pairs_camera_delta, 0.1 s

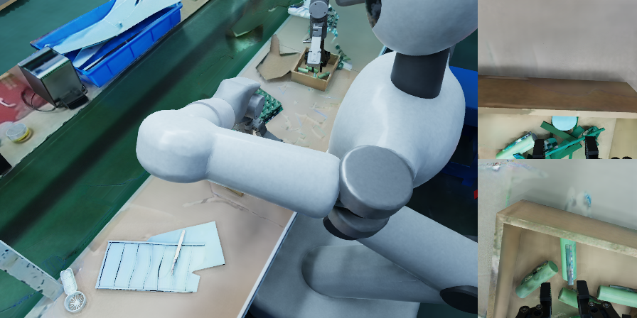R 290 -339 1335, 15 60 78, -97 -5 22, 21. L 9 15 1058, 0 59 81, -46 72 -52, 34. Camera 933, 0 -59 -81

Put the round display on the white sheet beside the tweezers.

R: position x=-8 y=-20 z=-26 rotation rx=+0.1 ry=-0.7 rz=+0.2 grip=-1 | L: position x=+1 y=+17 z=+20 rotation rx=-0.3 ry=+0.0 rz=-0.2 grip=+1
